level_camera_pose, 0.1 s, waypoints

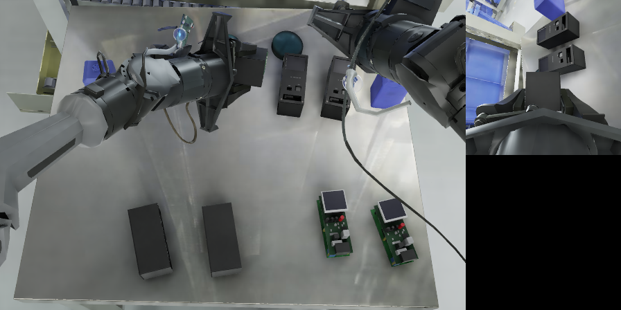R 159 478 378, -9 71 70, -93 -31 19, 56. L 28 603 414, 59 59 55, -11 74 -67, 40. Camera 712, 2 91 41, 100 -2 0
R540620345491571570407469519056 L507651353559559555489574433040

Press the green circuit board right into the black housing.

R542616345493568573407469520056 L508650354564558551482575436000
